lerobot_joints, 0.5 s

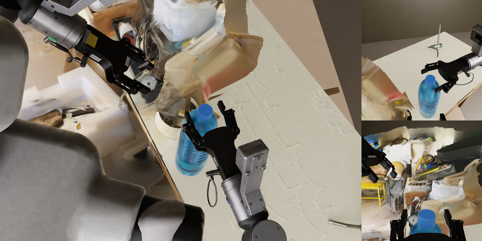R joints -66 19 43 -135 50 -12 47, 275 -250 268, 82 57 8, 57 -82 0, 65. L joints -89 38 74 -124 -100 50 2, 288 -121 324, 8 -79 -61, -100 -10 0, 50. Camera -92 -223 851, 50 2 -87, 21 -97 10
{"right_j1.pos": -65.6, "right_j2.pos": 19.0, "right_j3.pos": 43.2, "right_j4.pos": -135.3, "right_j5.pos": 49.6, "right_j6.pos": -11.5, "right_j7.pos": 47.3, "right_grip.pos": 93, "left_j1.pos": -88.6, "left_j2.pos": 38.2, "left_j3.pos": 73.7, "left_j4.pos": -124.3, "left_j5.pos": -99.8, "left_j6.pos": 50.4, "left_j7.pos": 2.5, "left_grip.pos": 71}

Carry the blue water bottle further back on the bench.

{"right_j1.pos": -65.6, "right_j2.pos": 19.0, "right_j3.pos": 43.3, "right_j4.pos": -135.3, "right_j5.pos": 49.7, "right_j6.pos": -11.5, "right_j7.pos": 47.2, "right_grip.pos": 0, "left_j1.pos": -88.6, "left_j2.pos": 38.2, "left_j3.pos": 73.7, "left_j4.pos": -124.3, "left_j5.pos": -99.8, "left_j6.pos": 50.5, "left_j7.pos": 2.5, "left_grip.pos": 71}
